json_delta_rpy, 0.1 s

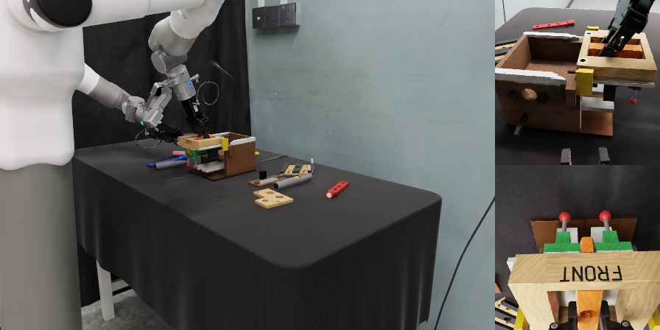R 455 46 124, 40 1 -92, -4 100 0, 20. L 465 208 84, 19 -93 -33, -98 -20 3, 26. Camera -209 -975 360, 61 75 -26, 77 -63 -1

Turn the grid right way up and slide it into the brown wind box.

{"right": {"position": {"x": 4.3, "y": 0.2, "z": 0.2}, "grip": 0.00}, "left": {"grip": 0.39}}
